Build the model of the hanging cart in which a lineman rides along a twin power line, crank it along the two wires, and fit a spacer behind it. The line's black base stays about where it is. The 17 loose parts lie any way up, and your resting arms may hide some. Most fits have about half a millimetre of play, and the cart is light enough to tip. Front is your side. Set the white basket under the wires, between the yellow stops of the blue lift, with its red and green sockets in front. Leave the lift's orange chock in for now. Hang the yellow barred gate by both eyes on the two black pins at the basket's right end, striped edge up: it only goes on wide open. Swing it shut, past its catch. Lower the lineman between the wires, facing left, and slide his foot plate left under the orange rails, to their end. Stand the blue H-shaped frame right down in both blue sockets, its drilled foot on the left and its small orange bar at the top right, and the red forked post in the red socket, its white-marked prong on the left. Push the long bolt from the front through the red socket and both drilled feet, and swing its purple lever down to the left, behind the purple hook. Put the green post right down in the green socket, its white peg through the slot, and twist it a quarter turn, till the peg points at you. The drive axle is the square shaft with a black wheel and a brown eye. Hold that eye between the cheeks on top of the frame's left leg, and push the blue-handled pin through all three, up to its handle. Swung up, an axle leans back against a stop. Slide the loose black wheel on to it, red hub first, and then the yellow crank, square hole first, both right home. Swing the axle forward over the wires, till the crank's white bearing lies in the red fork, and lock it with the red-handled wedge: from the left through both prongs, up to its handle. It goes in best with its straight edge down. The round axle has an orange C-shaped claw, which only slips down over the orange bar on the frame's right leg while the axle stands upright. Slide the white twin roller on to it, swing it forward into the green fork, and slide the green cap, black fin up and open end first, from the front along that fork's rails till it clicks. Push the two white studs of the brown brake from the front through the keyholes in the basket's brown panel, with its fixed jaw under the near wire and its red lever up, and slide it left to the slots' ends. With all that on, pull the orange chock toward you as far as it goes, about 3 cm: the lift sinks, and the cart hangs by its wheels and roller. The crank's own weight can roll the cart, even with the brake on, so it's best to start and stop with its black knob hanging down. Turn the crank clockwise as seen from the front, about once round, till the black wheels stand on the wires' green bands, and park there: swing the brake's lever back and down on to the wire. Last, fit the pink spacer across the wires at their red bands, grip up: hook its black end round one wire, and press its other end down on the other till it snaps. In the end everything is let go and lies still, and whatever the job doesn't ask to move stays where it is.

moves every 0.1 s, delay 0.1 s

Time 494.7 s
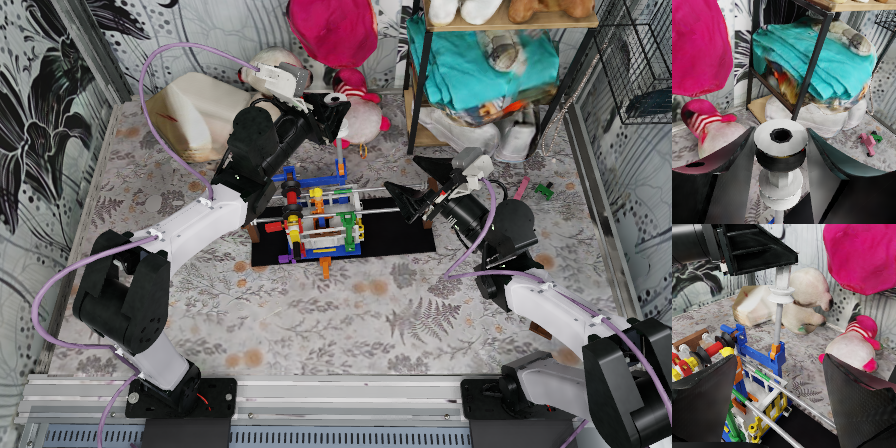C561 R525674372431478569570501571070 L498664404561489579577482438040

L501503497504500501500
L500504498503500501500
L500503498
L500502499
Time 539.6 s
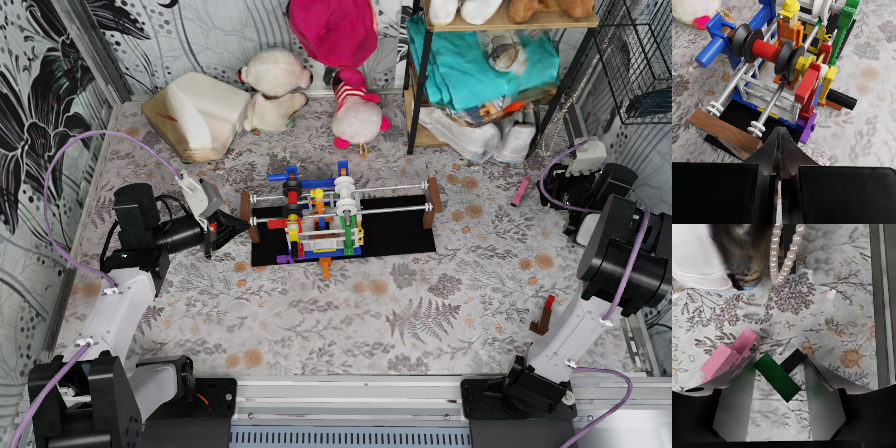C561 R612729403488537592599502512039 L455698360583525550551500414000

R480492480502488499490 L486483479500482490535
R476501475500487500490 L485482480501480489526
R473505470500485500490 L484481480502480488540
R471502470501483500490 L485479480504480487531
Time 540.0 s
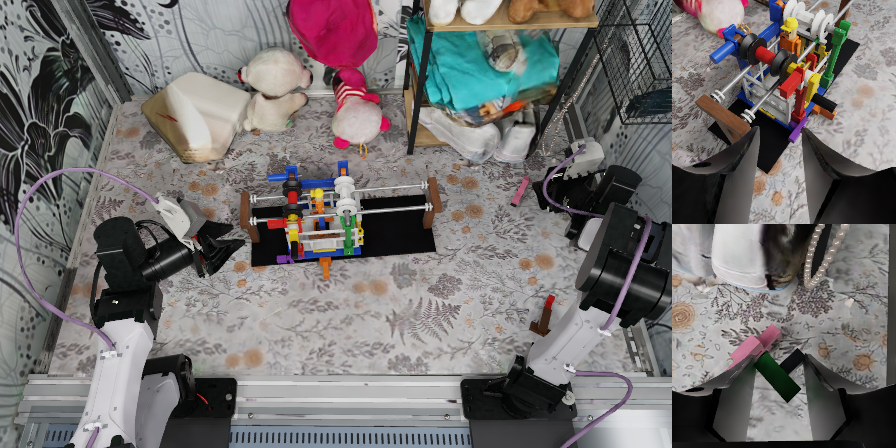C561 R607727399478535591597501523039 L452692352576515563564501423038

R467502466502481499490 L486482484504483489540
R464502463502479499490 L487487487504485490527
R457507455501476500490 L488494494501489493521
R452512448499474502490 L489499497500491495509
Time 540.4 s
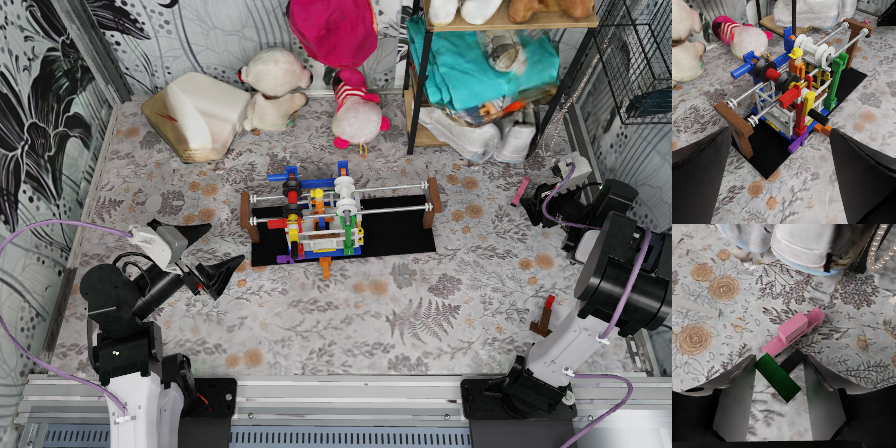C561 R598728391463534586592499540039 L450684345567500574574504433083

R445515440498470503490 L491502501498494496505
R439516434498468504490 L493505503496495497500
R437515431498467503490 L494506504496496498500
R436515429498467503490 L495505504496497498500
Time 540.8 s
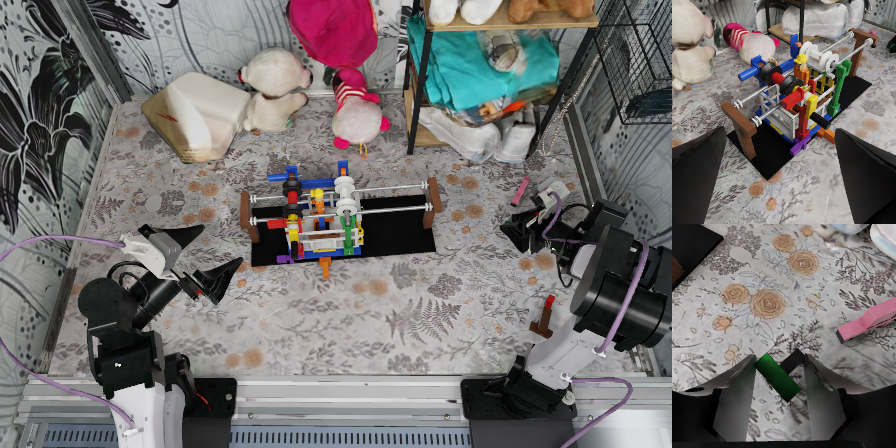C561 R585732376442534574578499562039 L449683344564497576577504436089

R443513437498471502490 L495505504496497498500
R449512445498475502490 L495505504496497499500
R463508460498483503490 L495505504497497499500
R474504472498489504490 L496505503497498499500
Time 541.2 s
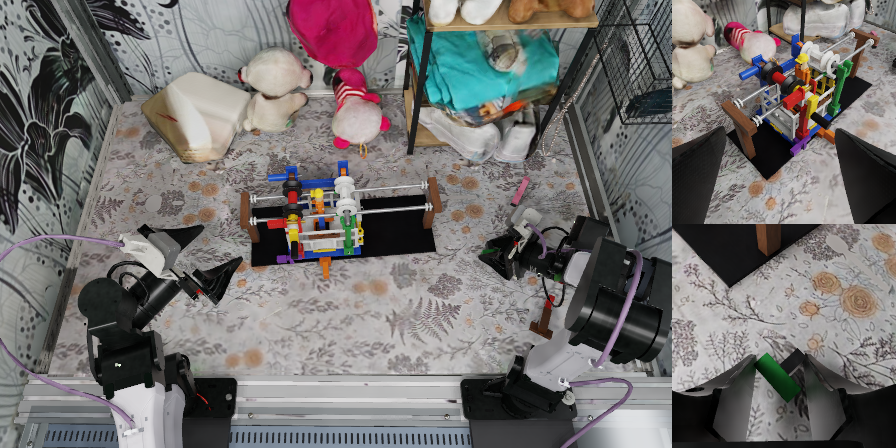C561 R572736363426536557559496580039 L448683344564497577577503436089

R483500481498494505490 L497503502
R487499485498496505490 L499502501
R488499485497497506490
R488499485496497506490
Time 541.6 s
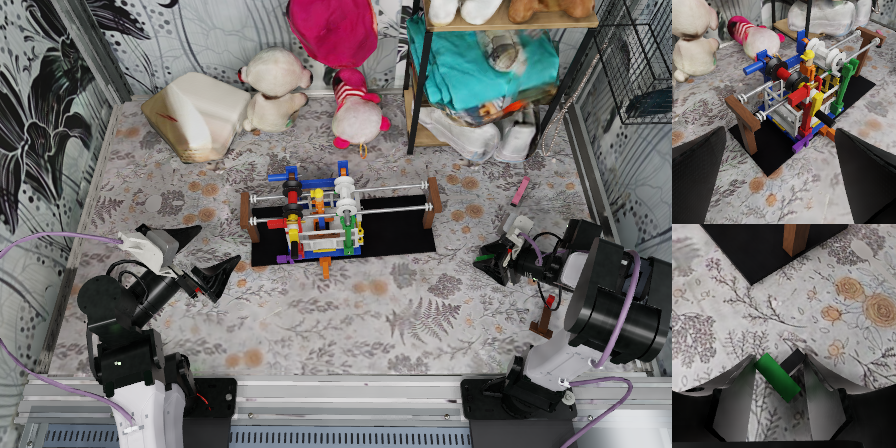C561 R570736361423536553555493583039 L447684345562499579579501438089

R488499485495498506490
R490499487496498505490
R493499491497499504490
R497499496
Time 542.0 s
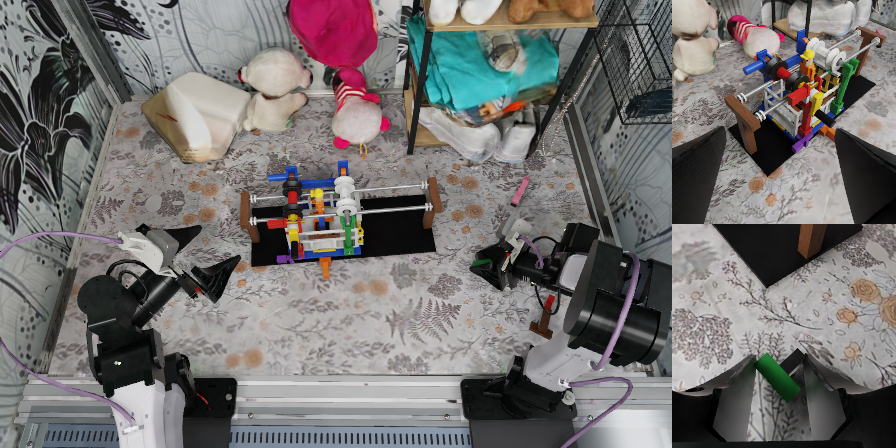C561 R567736358421535551553497585039 L447684345562499579579500438089

R499500498
hold
hold
hold
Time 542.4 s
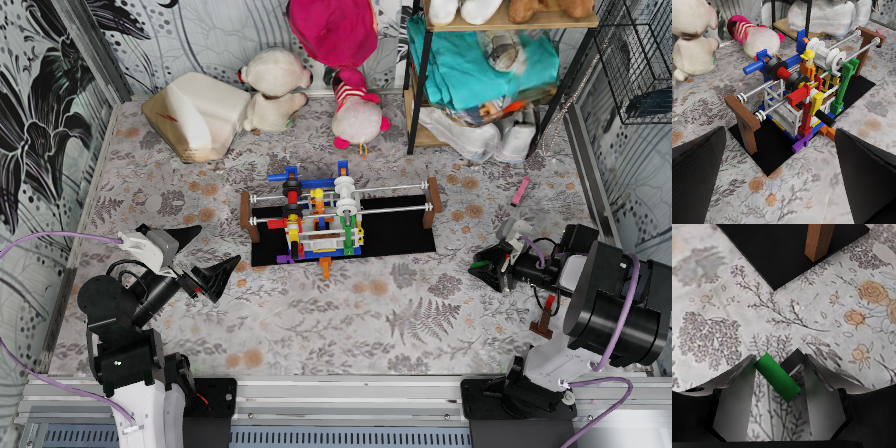C561 R566736357420534550553499585039 L447684345562499579579500438089

hold
R502502502501501498490
R502504503
R502507504501501497490
R503510505501501496490
R502511503499501497490
R501512501498502498490
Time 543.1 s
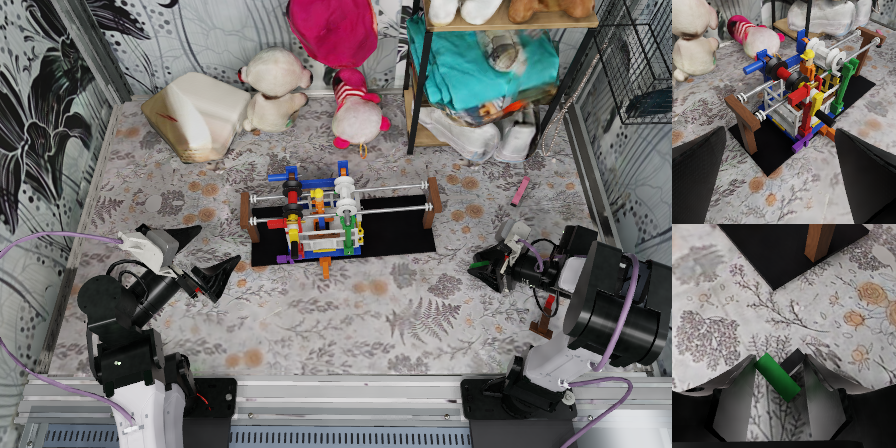C561 R566736357420533550552497585039 L447684345562499579579500438089

R502510501497502498490
R503509502497502498490
R504507503497502497490
R504507503497502497490
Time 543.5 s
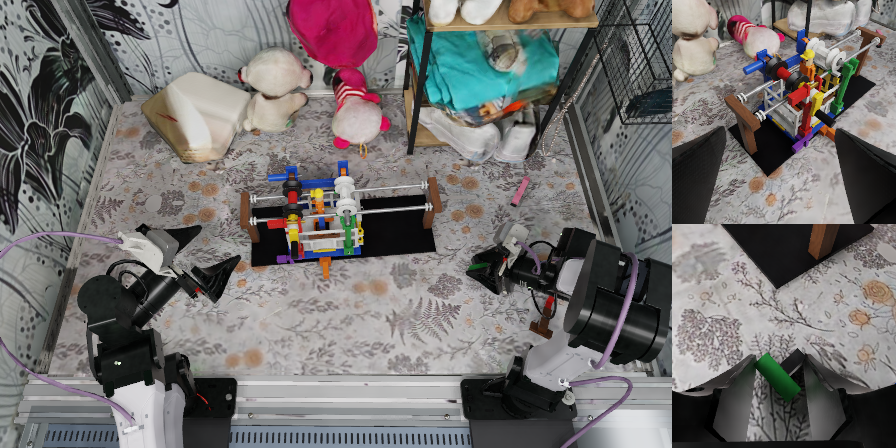C561 R565737356420533550552497585039 L447684345562499579579500438089

R504507503498502497490
R504506503498502498490
R503505503
R502502502
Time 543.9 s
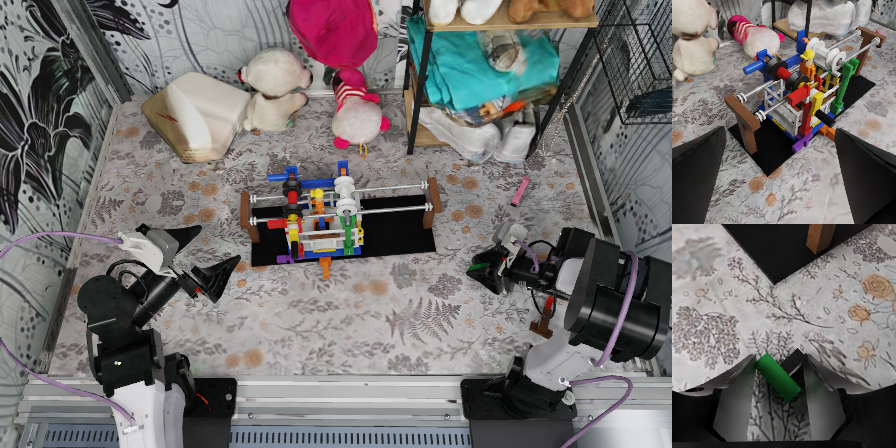C561 R566739357421535551553498584039 L447684345562499579579500438089

R501500502
R501500501
hold
R501500500500500499521
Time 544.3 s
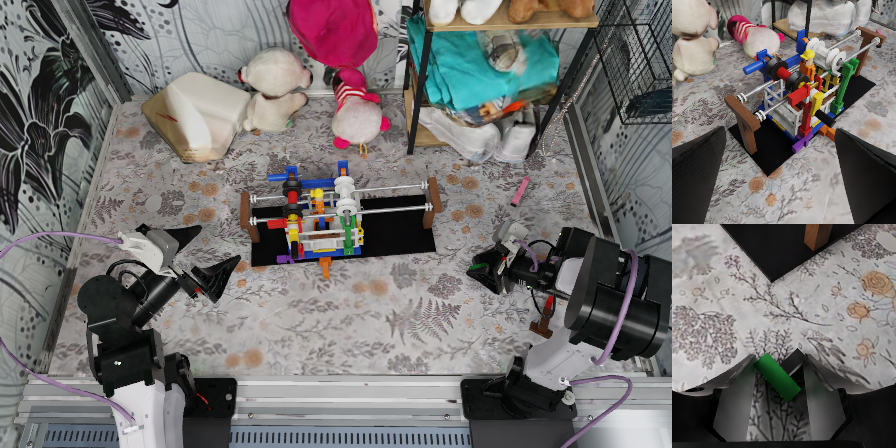C561 R566739357422535551554498584039 L447684345562499579579500438089

R501500501500500499521
R501500500500500499520
hold
hold
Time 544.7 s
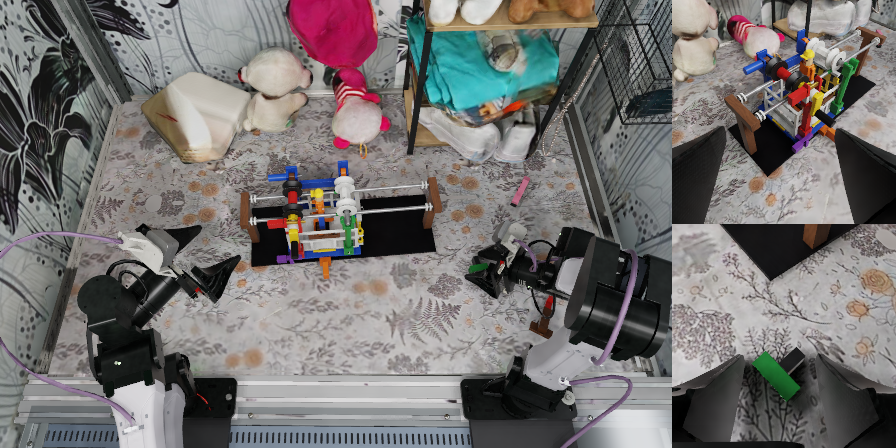C561 R566739357422536551554498584058 L447684345562499579579500438089

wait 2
R500499498
R500499495499499501500
R502497493498499501500
R502496489497499502500
R504493490
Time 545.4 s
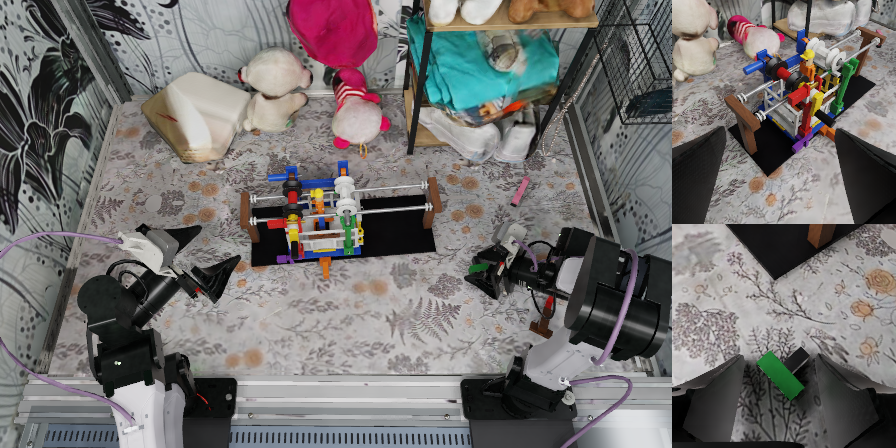C561 R566740356421537550553499585058 L447684345562499579579500438089

R506491492
R507489494
R507487496
R508486496
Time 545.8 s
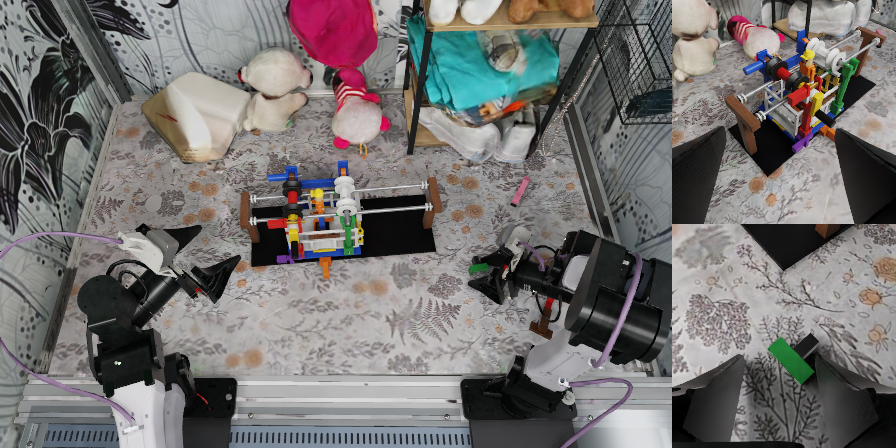C561 R568739353421538548553503585058 L447684345562499579579500438089

R507485495503499501500
R509485495502500501500
R510485496500501501500
R514489498493506497500
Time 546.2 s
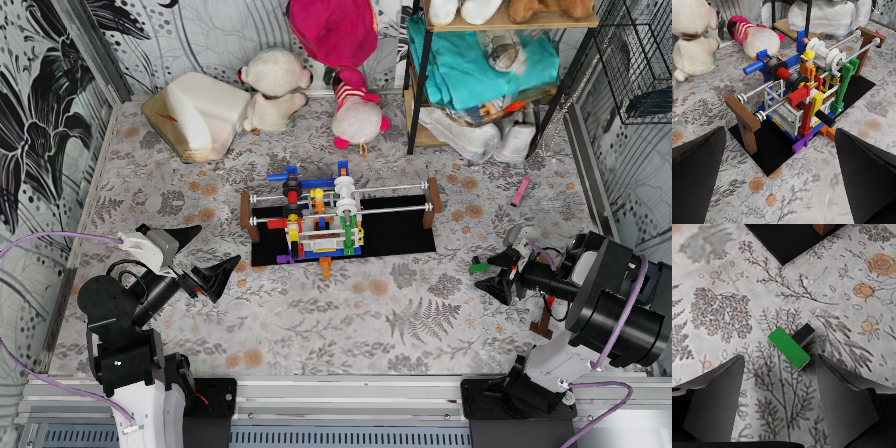C561 R571736351422539548553502585058 L447684345562499579579500438089

R518492500486510493500
R520495502479516487500
R521496505472521484500
R517496503465526480500
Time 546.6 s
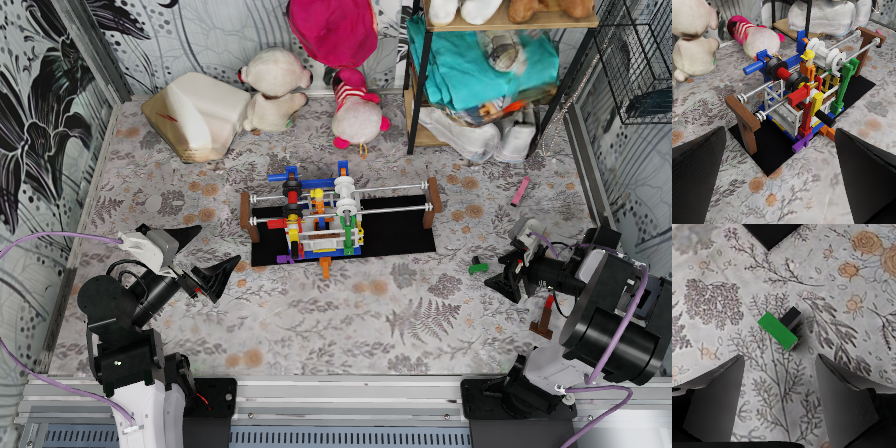C561 R575734351429551549560506580058 L447684345562499579579500438089

R515495502460529477500
R513493501458532475494
R512492499458533473494
R509494499459532473493
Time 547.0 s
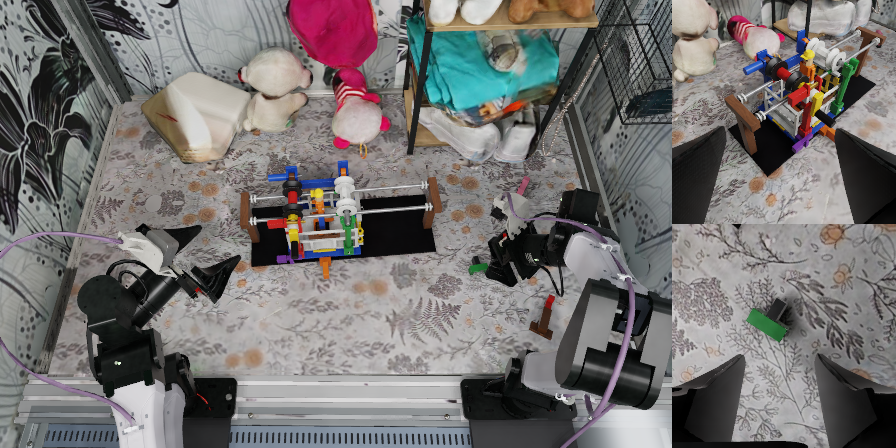C561 R576731353452579538575514564055 L447684345562499579579500438089

R506498498459531474500
R502501499463528476495
R500500500467525477500
R496500500473521481495
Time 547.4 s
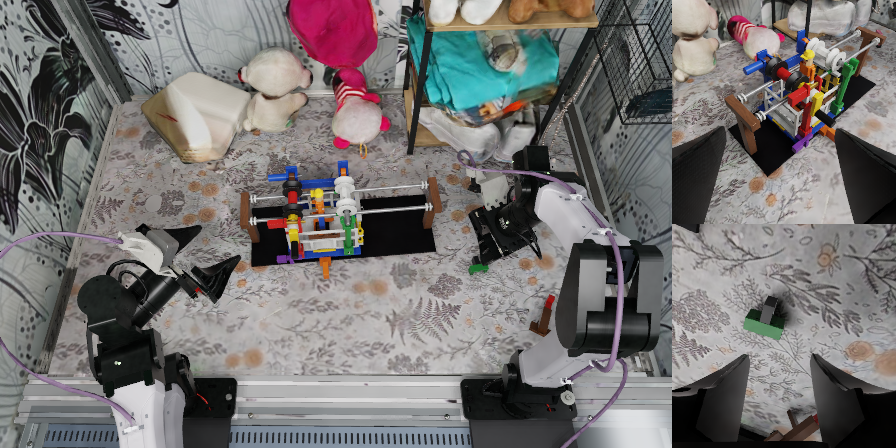C561 R574729357479597513590514542049 L447684345562499579579500438089

R494499501477518485500
R495500501481515488495
R495501502484512489500
R497501502487510490495
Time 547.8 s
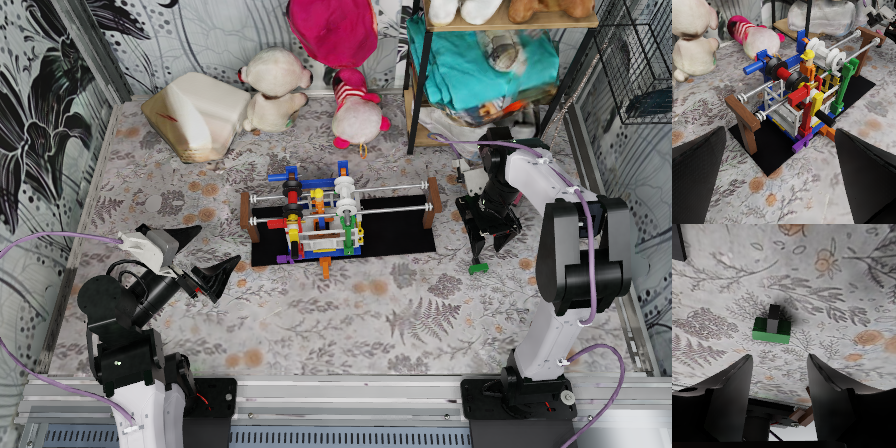C561 R571730360493600494596509528043 L447684345562499579579500438089

R497501502488509491500
R498501502489508491500
R499502503490508491500
R499502502492507492500
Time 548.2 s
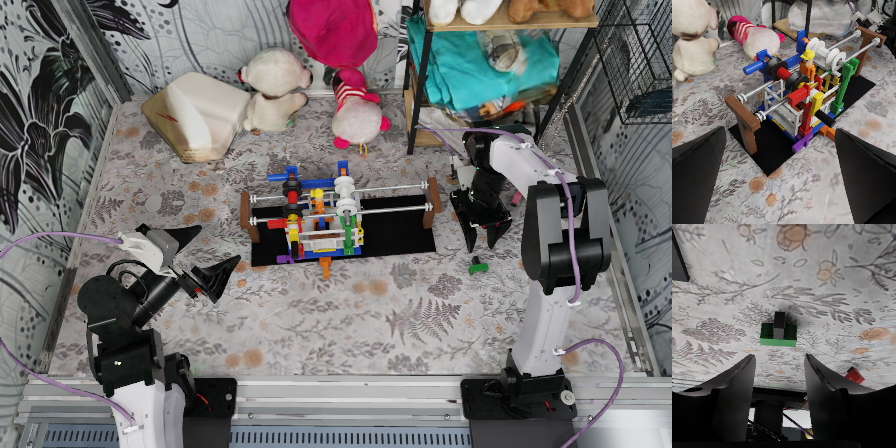C561 R569730363498599484597505522040 L447684345562499579579500438089

R499502500493506493500
R501501499495505495500
R501500500496504495500
R502500500497503496500
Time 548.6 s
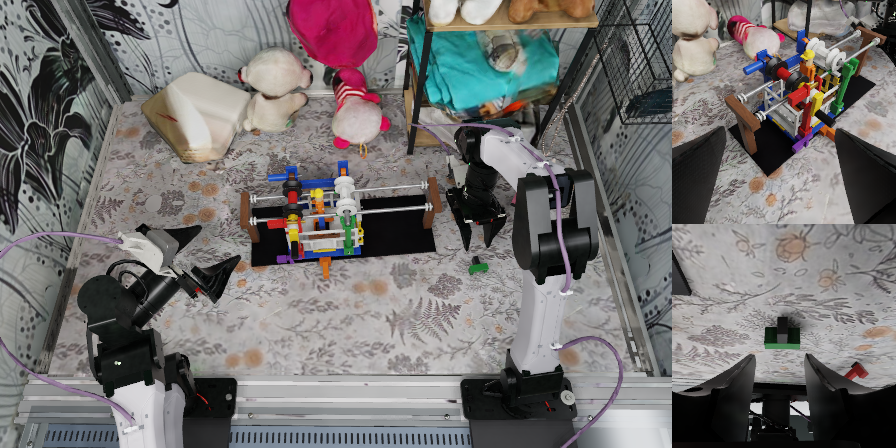C561 R568731364502598479598502518040 L447684345562499579579500438089

R502500499497503497500
R502500498498502497500
R502500498498502497500
R502500499498502497500
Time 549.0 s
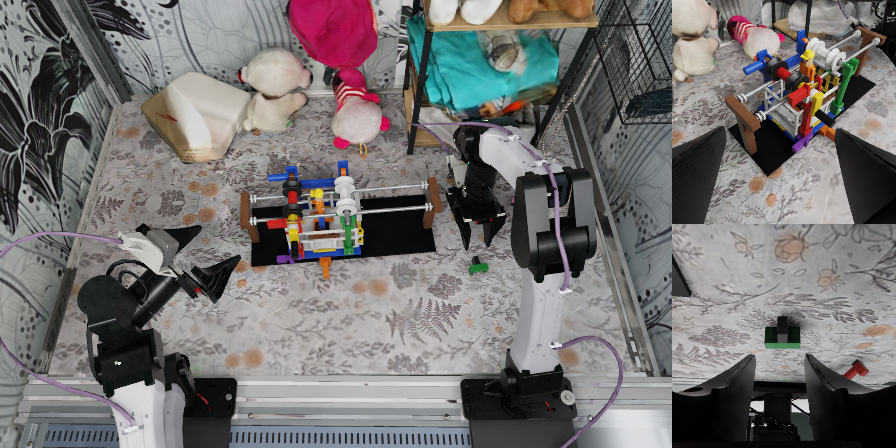C561 R568731364502598478599501517040 L447684345562499579579500438089

R502500499498502498500
hold
hold
hold
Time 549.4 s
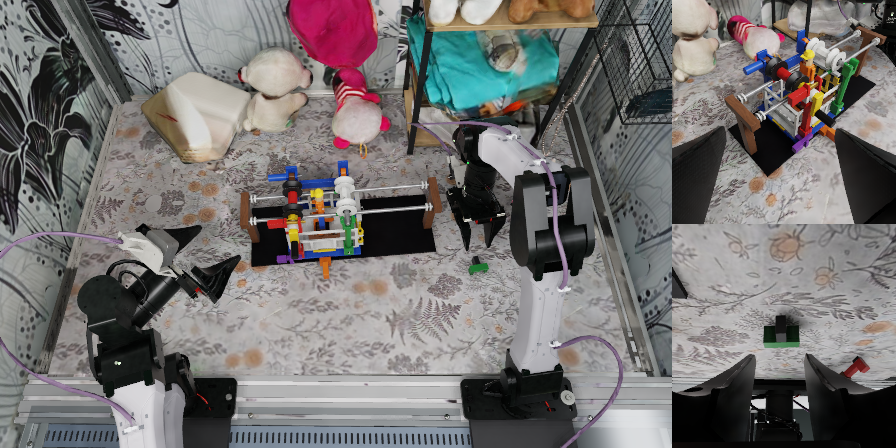C561 R568731364504597477599500516040 L447684345562499579579500438089

hold
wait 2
R500504500501500500495
R501509499501500501495
R501517496500499501489
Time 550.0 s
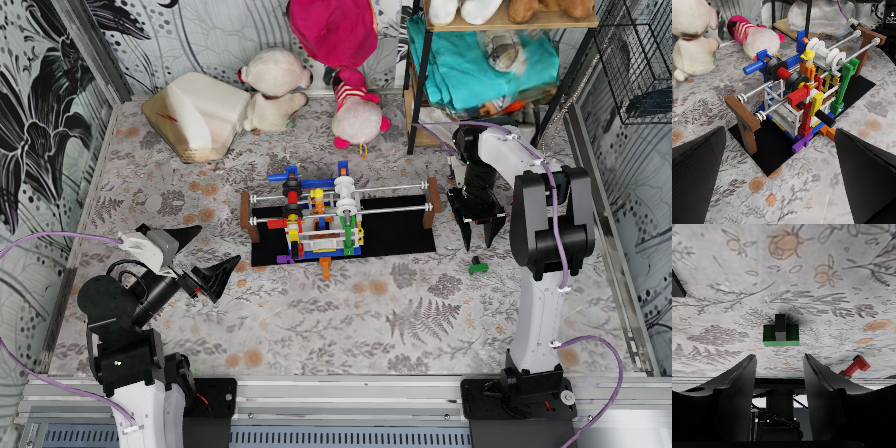C561 R568731363504597476599500515037 L447684345562499579579500438089

R502526492500499501492
R502529488498499501494
R502528487
R501522491499499501500
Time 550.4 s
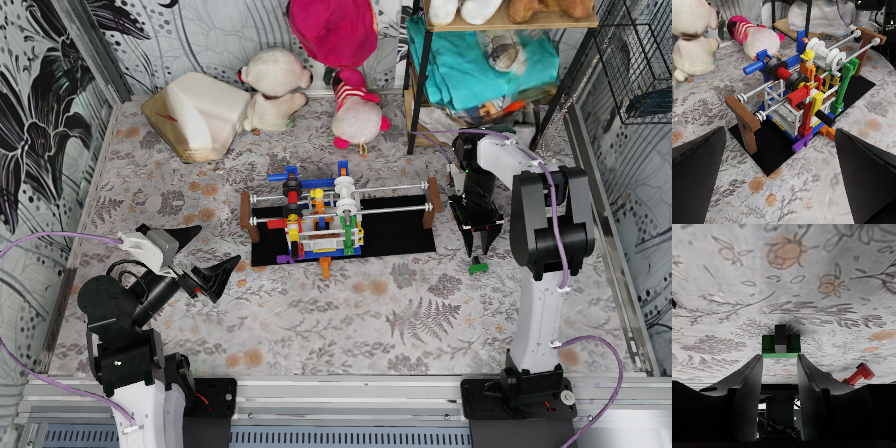C561 R568736361504597475599500515028 L447684345562499579579500438089

R501517493
R500512495
R500510496
R500508495
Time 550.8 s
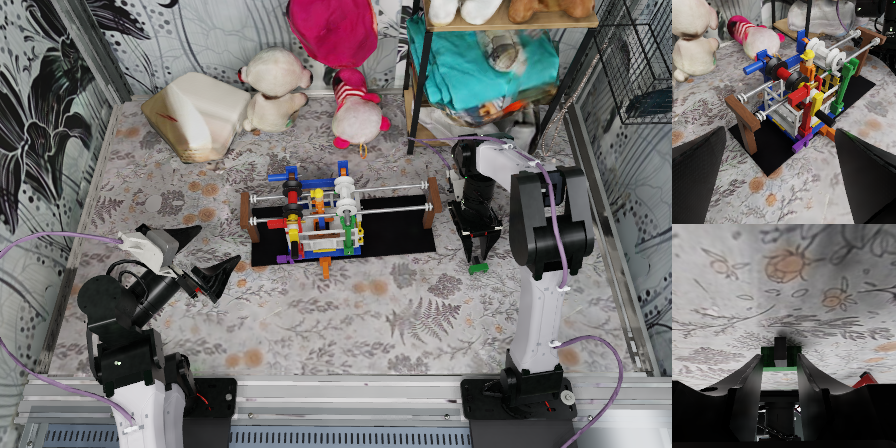C561 R569739360504597475599500515028 L447684345562499579579500438089

R500508495
R500508494
R500507494
R500506495498499501472
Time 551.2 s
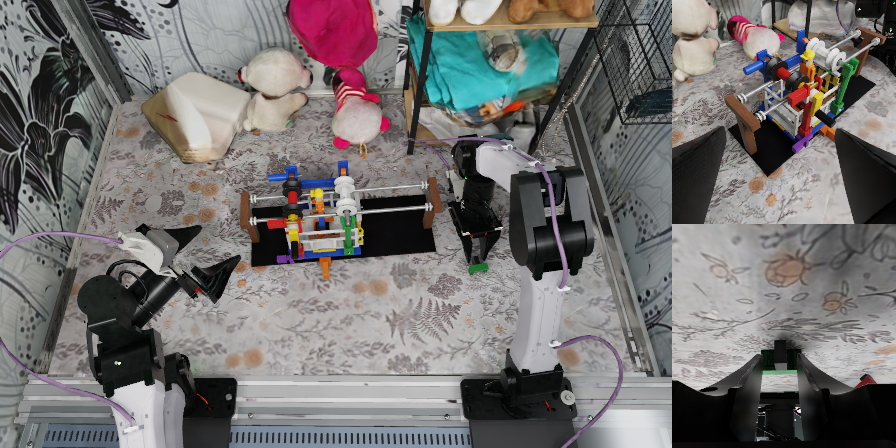C561 R569740359504597475599500515028 L447684345562499579579500438089

R500503498499499501472
R500502500500499501483
R500501500500499500491
R500501500500500500491
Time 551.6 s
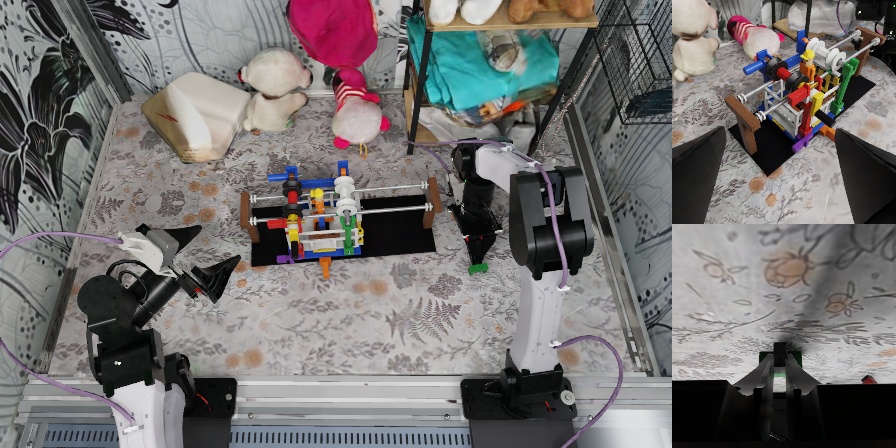C561 R569741359504597474599500516009 L447684345562499579579500438089

R500501500500500500491
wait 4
R501497498
R501492497499500500491
R504483495
R506475494500499500491
R515476487505499500491
R524477481509499501491
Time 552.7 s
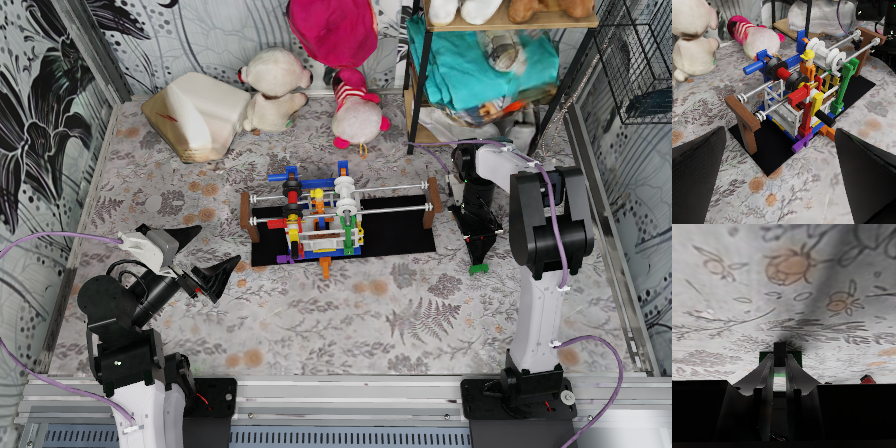C561 R569740358504596473599500517009 L447684345562499579579500438089

R528474469515501501491
R527472468521501501491
R517471468524501501491
R509471469525501502491
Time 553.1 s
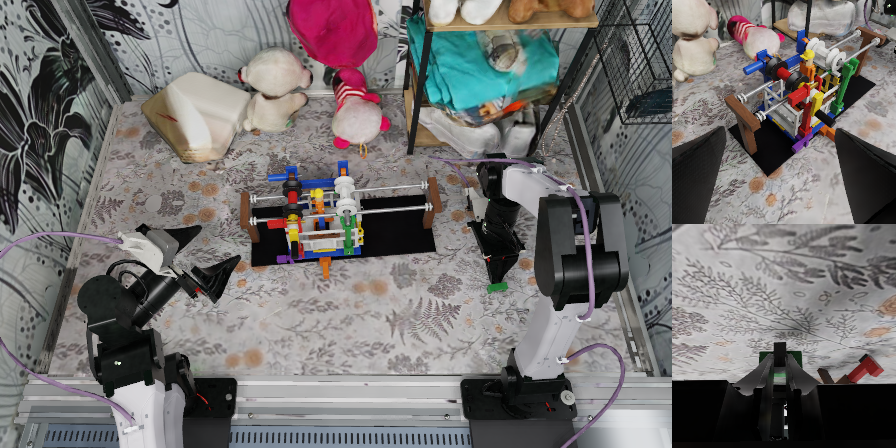C561 R576736345502598481599501516009 L447684345562499579579500438089

R500473476526502502491
R494475478526503503491
R488475484527506503491
R482475488529509503491
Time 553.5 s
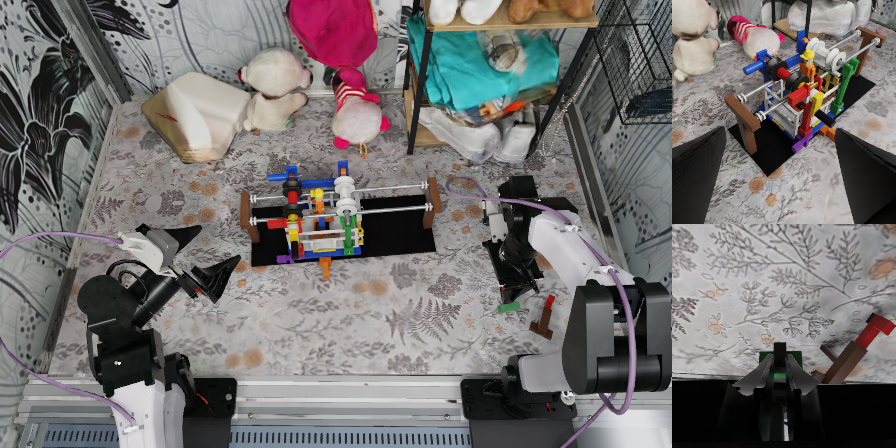C561 R578729333501600505599498515009 L447684345562499579579500438089

R477473495532511502491
R476471499535513501491
R474470505536514502491
R474469510535515503491
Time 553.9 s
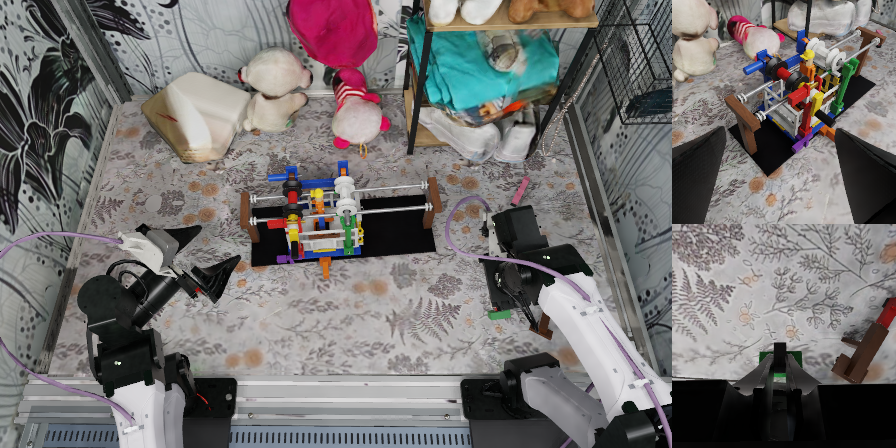C561 R570722329499594535599496513009 L447684345562499579579500438089

R473470515533515505491
R473469519533515506491
R466465525535516509491
R459459530538516513491
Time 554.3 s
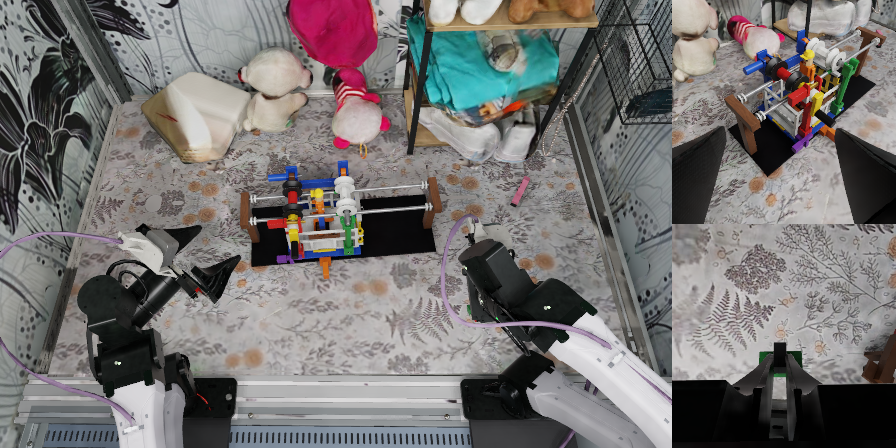C561 R559716329496580560599496512009 L447684345562499579579500438089

R444452535541514516491
R433447537542512517491
R424445539541510518491
R418440541539508519491
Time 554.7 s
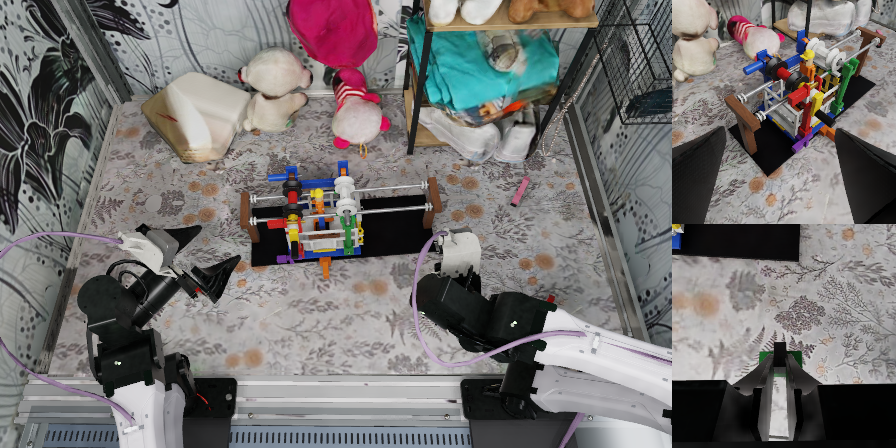C561 R542711333493560580599494513009 L447684345562499579579500438089

R417439544534507521491
R417439546530505521491
R427447545524504517491
R436455543519504513491
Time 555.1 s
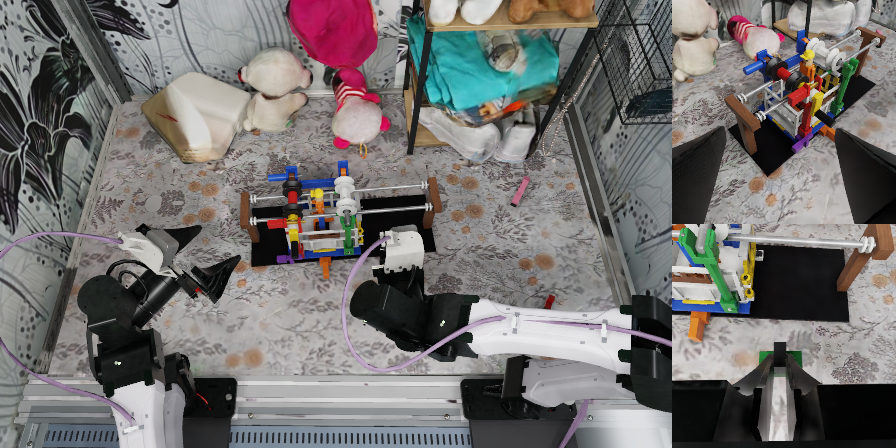C561 R519707343490539592599496512009 L447684345562499578579500438089

R454463537514504510491
R468468532510505508491
R481471524508505507491
R487471518506505507491
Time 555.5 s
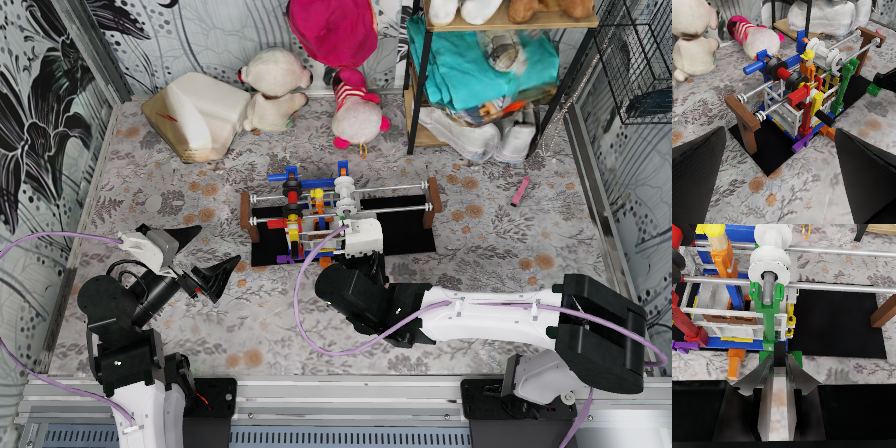C561 R506705352490531594599495512009 L447684345562499578579500438089

R490472513506504508491
R493472511506504508491
R495473509505504508491
R495474509505504508491
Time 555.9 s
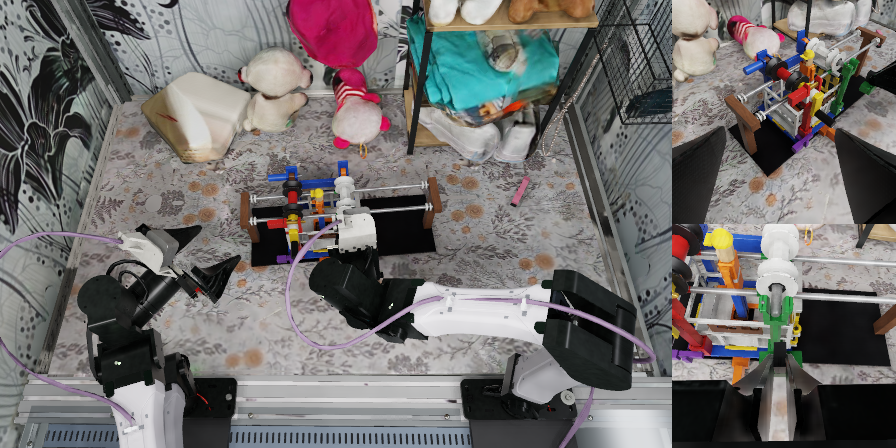C561 R504705354490531595599495512009 L447684345562499578579500438089

R496475509505504508491
R496475508505504508491
R496477507505504507491
R498483505504503505491
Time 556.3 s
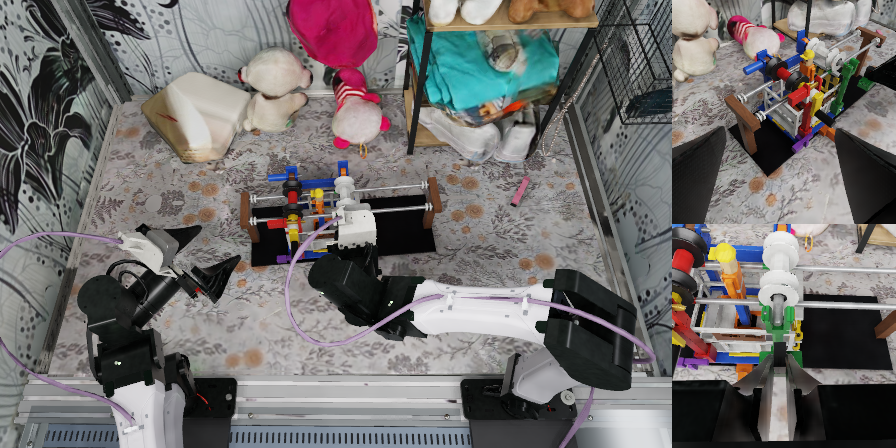C561 R503702355491528595599498510009 L447684345562499578579500438089

R500490502502502503491
R501496500
hold
hold
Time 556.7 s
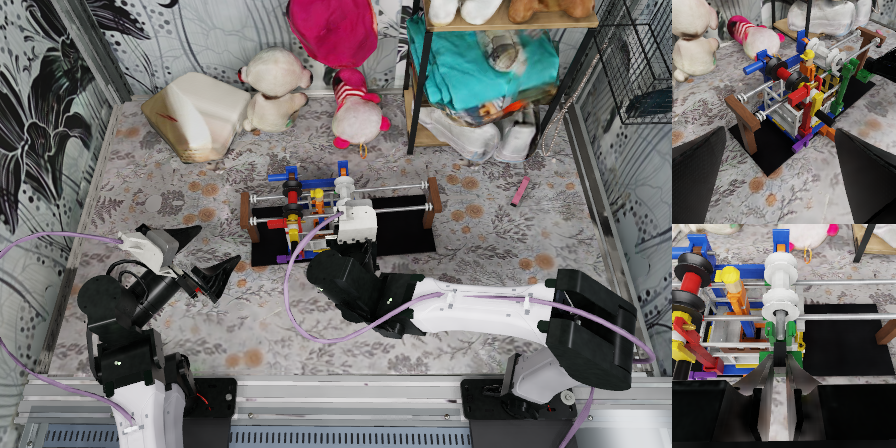C561 R503699356492525596600501508009 L447684345562499578579500438089

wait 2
R500499500
R500499501
R499499504
R499500506
R499500508
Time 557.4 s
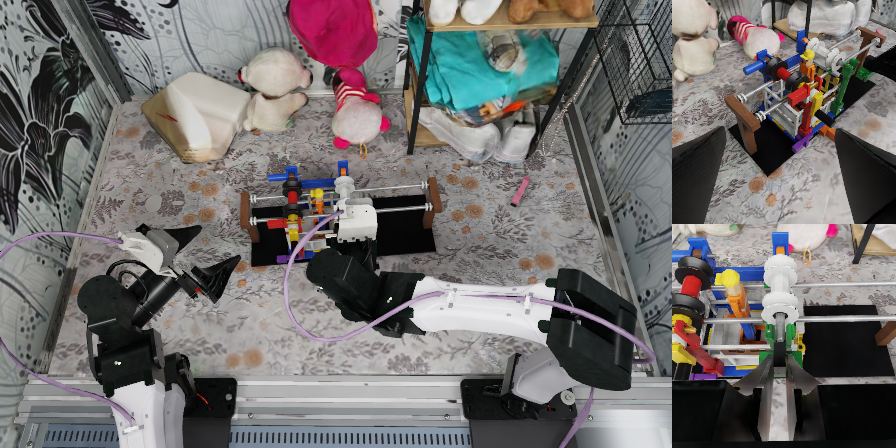C561 R503698357493525597600501507009 L447684345562499578579500438089

R498502507
R496502506
R494503504499497500491
R493503502499496500491
